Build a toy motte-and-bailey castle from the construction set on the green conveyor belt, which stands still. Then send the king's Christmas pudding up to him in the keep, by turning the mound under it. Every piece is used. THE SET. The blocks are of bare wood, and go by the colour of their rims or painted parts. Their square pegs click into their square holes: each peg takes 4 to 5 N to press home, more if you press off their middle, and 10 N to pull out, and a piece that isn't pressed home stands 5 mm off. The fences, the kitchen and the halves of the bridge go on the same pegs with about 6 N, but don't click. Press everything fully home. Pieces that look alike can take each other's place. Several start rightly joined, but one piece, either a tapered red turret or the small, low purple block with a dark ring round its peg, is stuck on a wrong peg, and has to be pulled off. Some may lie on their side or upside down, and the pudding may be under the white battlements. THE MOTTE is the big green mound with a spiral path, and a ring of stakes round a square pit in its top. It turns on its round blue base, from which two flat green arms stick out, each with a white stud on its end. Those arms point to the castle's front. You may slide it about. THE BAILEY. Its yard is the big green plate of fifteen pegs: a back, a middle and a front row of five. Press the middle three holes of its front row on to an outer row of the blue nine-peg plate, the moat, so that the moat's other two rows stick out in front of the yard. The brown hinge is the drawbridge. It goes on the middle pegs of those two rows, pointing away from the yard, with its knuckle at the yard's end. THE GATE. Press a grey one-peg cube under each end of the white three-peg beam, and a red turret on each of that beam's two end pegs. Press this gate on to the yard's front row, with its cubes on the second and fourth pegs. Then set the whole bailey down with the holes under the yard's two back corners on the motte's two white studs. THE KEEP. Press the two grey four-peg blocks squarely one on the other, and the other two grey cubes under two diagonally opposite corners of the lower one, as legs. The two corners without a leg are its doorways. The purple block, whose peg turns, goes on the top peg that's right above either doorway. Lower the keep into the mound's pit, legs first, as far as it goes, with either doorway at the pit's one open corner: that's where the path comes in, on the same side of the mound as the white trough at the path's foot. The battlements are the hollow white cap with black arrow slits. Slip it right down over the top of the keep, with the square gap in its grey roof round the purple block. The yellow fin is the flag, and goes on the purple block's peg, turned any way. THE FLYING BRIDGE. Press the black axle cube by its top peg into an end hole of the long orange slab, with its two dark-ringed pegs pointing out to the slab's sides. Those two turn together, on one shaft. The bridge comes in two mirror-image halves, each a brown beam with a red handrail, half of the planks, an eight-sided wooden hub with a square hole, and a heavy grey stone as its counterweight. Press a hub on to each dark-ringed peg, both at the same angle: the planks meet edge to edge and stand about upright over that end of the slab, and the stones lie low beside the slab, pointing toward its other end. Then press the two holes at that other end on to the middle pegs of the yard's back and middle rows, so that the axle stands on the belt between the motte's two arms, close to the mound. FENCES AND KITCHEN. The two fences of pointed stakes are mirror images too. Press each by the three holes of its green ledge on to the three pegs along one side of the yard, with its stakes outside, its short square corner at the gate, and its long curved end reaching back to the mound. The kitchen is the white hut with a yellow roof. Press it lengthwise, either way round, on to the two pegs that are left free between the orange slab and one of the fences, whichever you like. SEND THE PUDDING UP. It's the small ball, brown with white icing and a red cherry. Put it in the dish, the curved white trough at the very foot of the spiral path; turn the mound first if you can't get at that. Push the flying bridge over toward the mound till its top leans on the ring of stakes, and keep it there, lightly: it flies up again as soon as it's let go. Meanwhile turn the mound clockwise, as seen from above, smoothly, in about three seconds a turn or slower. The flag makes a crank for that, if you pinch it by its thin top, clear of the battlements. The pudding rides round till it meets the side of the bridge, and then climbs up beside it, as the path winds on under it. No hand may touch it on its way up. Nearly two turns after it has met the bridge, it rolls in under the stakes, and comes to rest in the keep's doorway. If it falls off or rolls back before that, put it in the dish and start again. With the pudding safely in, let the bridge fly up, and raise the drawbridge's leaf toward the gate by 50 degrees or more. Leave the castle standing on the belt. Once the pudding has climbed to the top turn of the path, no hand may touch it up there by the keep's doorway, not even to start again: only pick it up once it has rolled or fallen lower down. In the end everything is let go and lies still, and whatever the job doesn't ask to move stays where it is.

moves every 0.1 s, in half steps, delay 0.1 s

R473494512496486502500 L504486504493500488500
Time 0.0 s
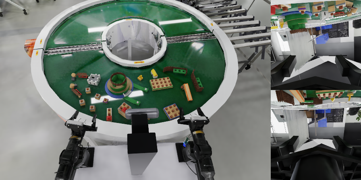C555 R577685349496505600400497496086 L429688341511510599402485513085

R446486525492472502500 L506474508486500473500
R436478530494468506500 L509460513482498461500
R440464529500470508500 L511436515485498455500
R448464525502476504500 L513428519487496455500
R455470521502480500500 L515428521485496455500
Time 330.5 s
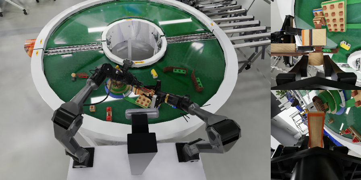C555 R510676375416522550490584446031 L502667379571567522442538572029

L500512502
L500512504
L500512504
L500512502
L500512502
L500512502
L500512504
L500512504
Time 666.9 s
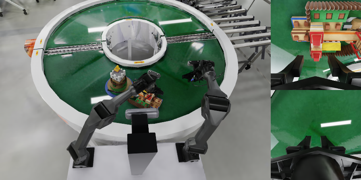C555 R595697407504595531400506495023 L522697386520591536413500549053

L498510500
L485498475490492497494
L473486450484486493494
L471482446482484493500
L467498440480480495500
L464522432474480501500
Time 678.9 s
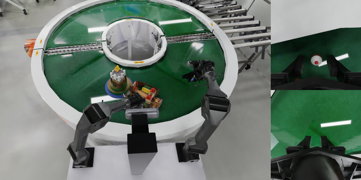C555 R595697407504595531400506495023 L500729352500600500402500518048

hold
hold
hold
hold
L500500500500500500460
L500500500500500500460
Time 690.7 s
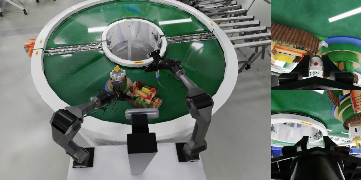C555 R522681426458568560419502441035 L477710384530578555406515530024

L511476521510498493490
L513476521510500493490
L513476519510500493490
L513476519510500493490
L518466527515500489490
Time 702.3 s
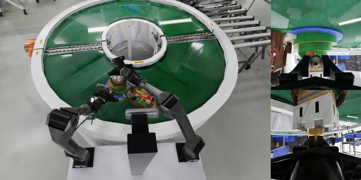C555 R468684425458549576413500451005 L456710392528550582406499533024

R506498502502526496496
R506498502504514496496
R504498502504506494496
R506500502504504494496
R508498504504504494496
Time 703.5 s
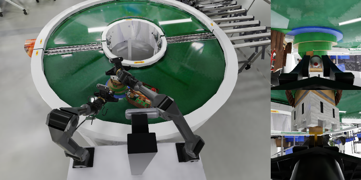C555 R467684425467549581407499463005 L456710392528550582406499533024

R508498504502502494496
R510500507502502494496
R510498509504502494496
R517498515502502494496
R527498520502502494496
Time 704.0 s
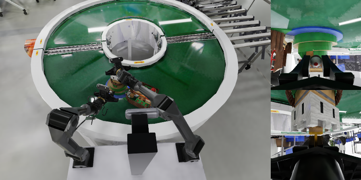C555 R467684425468549581407499463005 L456710392528550582406499533024

R531498520502502494496
R535498518502502494496
R537500512502504494496
R538500508502504494496
R536500502502504494496
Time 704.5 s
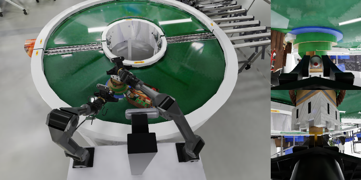C555 R469684425466549580407498462005 L456710392528550582406499533024

R532502498504504492496
R528502494504504492496
R525502491502504492496
R519502491502502492496
R515502489502502492496
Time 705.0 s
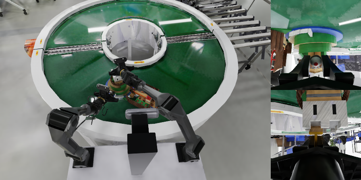C555 R473684424468549581407499464005 L456710392528550582406499533024

R509502486502502494496
R507500488502500494496
R506500492502500494496
R504500494502500494496
R504500496502500494496
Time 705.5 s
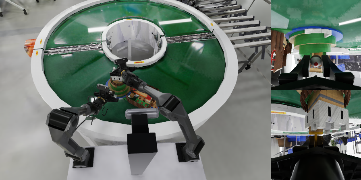C555 R474684423469549581406500465005 L456710392528550582406499533024

R504500496502500494496
R504500496502500494496
R504500496502500494496
R504500496502500494496
R504500498
R504500498
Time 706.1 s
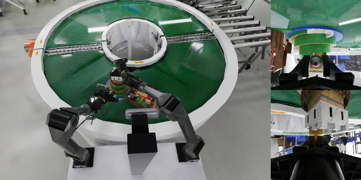C555 R474684422469549582407501464005 L456710392528550582406499533024

hold
hold
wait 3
R502500500500500500526
R500500502500500500526
R500500502500500500517
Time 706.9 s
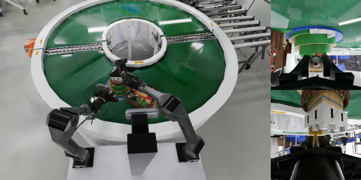C555 R474684422469549582407502464020 L456710392528550582406499533024

R502498506
R504486502
R506476498
R508466494
R508456492
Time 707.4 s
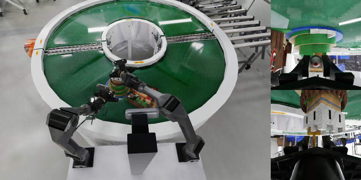C555 R474684421470550581407502464029 L456710392528550582406499533024

R506452492
R506452494
R504464498
R504476502
R502486504
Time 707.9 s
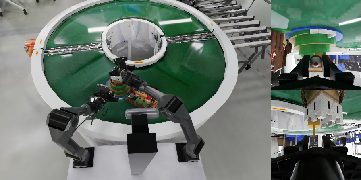C555 R475678418470550581407502464029 L456710392528550582406499533024

R502488506
R502488506
R502488506
R502488506
R502488506
R502488506
R502488506
R502488506
R502488506
R502488506
R510462503500496500470 L503514520500504500490
R520436497496492496470 L504526540502510500490
R520442497496494494485 L506518538502510500490
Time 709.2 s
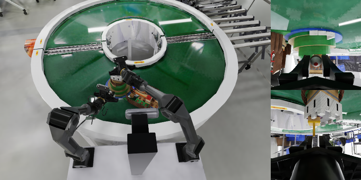C555 R475675418469550581407502462007 L455712393528551581406499533024

R532480494491486487500 L508526527504508500490
R541524490483478479500 L507540516
R549554485480470473500 L505530512
R551566481478468473500 L502510508
R550570473477464479500 L500494506
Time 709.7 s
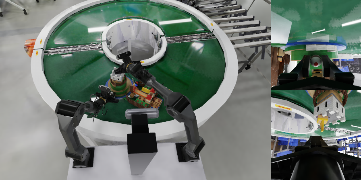C555 R483672416465561571414509450000 L456721397531551580407499537024

R546568467477462483500 L500490504
R546566461481460489500 L500492502
R544564458482460495500 L502492502
R528550470486470501500 L500492502
R528544472492472508500 L500492502
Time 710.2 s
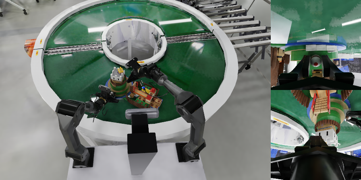C555 R496685407457576548434511425000 L456721398531551580407499537024

R532546464491472512500 L500492502
R532548466491474514500 L500492502
R534552468495480516500 L500492502
R536558470497484520500 L500492502
R538560472499486520500 L502492502
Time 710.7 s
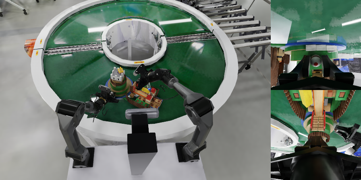C555 R504692399445575538451508413000 L456721398531551580407499537024

R529552482497492518500 L502492502
R508552494493500514500 L500492502
R492552504489504511500 L500492502
R486554505487506511500 L500492502
R486560503483506509500 L500492502
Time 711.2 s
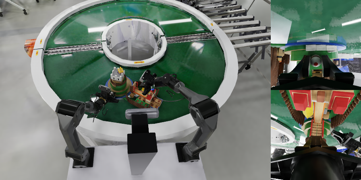C555 R508696398439570538456510411000 L456721398531551580407499537024

R486562499482506507500 L500492502
R486558497482506507500 L500492502
R486556497482506507500 L500494502
R484556495481504509500 L500492502
R484556493481504509500 L500492502
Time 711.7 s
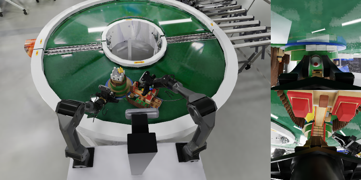C555 R507701399439570538456510411000 L456721398531551580407499537024

R486552491482504507500 L500494502
R488544491482506507500 L500494502
R489540489482506507500 L502492502
R489538489482506507500 L502492502
R489538489482504507500 L500494502
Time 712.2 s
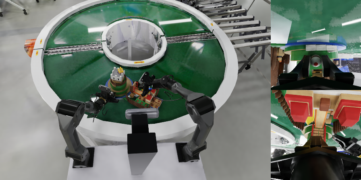C555 R507703400439569538456510411000 L456721398531551580407499537024

R489538487482504507500 L500494502
R489538487482506507500 L500494502
R491538489482506507500 L500494502
R491538489481506509500 L500494502
R491536487481504509500 L500494502
R491536489482504507500 L500494502
R491536489482506507500 L502494502
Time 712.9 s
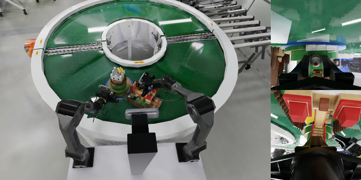C555 R506703400439569538456510411000 L456721398531551580407499537024

R491536489480506507500 L502494502
R491536489482506507500 L500494502
R491536489482504507500 L500494502
R491536489482504507500 L500494502
R491536489482504507500 L500500502
R491536489482504507500 L500506502
R491536489482504507500 L498512502
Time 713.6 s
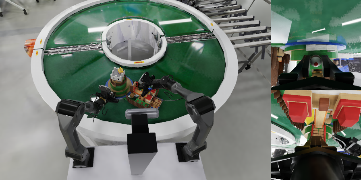C555 R506703400439569538455510411000 L456721398532550580407499537024

R491536489482504507500 L498518500
R493530490484502507500 L496518500
R495518490490502505500 L498512498
R496508492494500504500 L498508498
R498504494 L498506496
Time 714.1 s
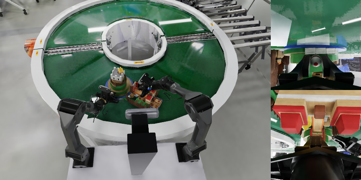C555 R506707399438570536453504412000 L456723398532550581407499537024

R498504494 L498506496
R498504494 L498506496
R498504494 L498506498
R498504494 L498504498
R498504494 L498504498
R498504494 L500504498
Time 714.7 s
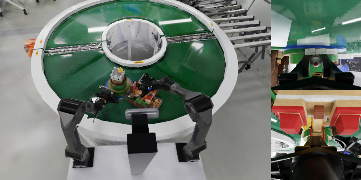C555 R506707399438570536453503412000 L456723398532550581407499537024

R498504494 L500504498
R498504494 L500504498
R498502496 L498504498
R498502496 L498504498
R500502496
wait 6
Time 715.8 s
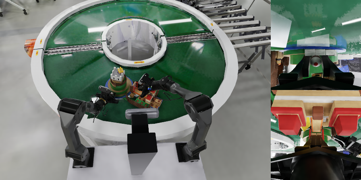C555 R506707399438570535453502412000 L456723398532550581407499537024

hold
L502500500500500500514
L500498502500500500514
L500496500500500500511
L500494498
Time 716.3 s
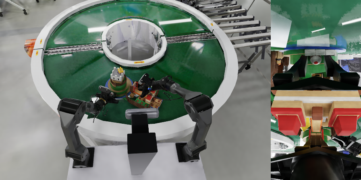C555 R506707399438570535453502412000 L456723398532550581407499537036

L498484494
L497476488
L495466484
L493464480
L495476486
